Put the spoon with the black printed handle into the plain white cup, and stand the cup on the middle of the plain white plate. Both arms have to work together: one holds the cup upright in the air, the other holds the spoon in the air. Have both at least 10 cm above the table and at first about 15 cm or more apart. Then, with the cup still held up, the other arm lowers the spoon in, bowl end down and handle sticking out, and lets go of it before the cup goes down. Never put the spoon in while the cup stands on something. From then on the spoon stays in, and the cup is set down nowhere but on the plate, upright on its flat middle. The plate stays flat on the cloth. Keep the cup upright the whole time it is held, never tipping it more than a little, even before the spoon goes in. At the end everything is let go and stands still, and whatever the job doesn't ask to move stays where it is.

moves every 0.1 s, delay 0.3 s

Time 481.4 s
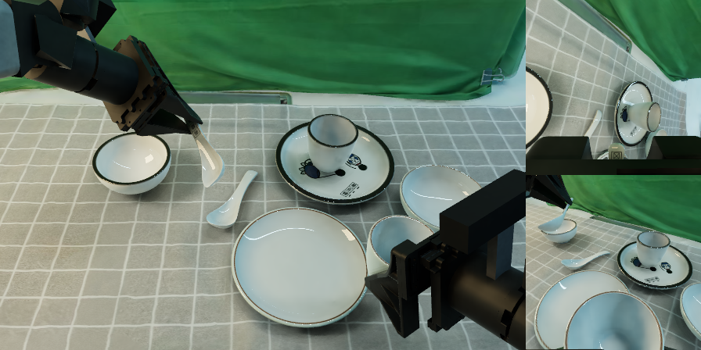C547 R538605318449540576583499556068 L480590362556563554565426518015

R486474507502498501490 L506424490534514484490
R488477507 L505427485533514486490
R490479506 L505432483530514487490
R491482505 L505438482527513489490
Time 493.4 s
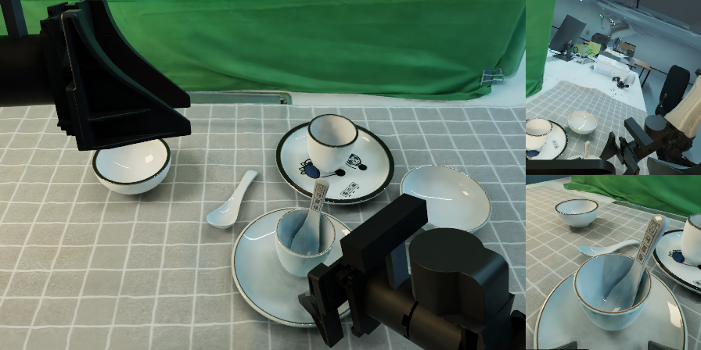C547 R523622322442542570577499564075 L485561329599501517516464408074

R515489482492500494500
R514492484492500494500
R507485491496500496500
R503483497498500498500
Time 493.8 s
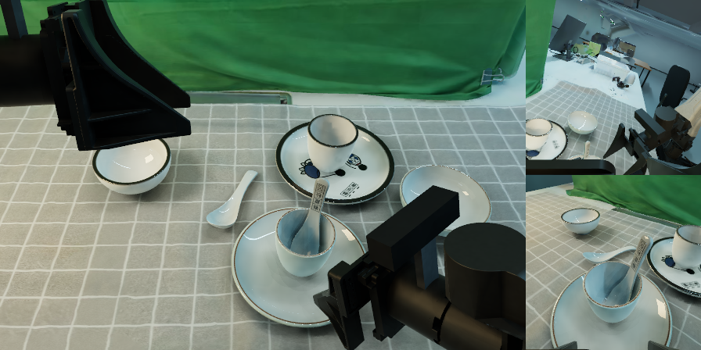C547 R528615317443544569577499564075 L485561329599501517516464408074

R501481499
R500479501
R499479502501500500500
R499481501
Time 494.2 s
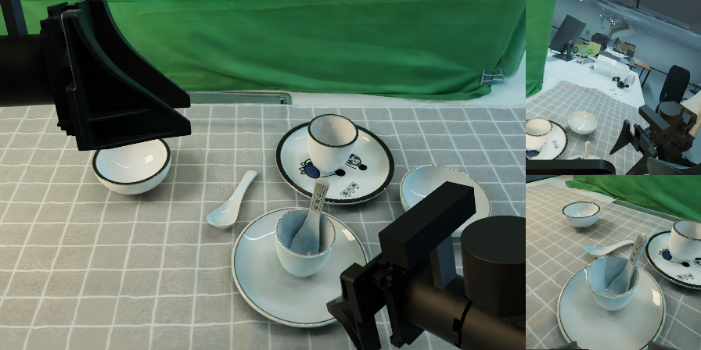C547 R529612314444547568577499564075 L485561329599501517516464408074

R500483501501500501500
R500483501
R499481502
R498481502502500501500
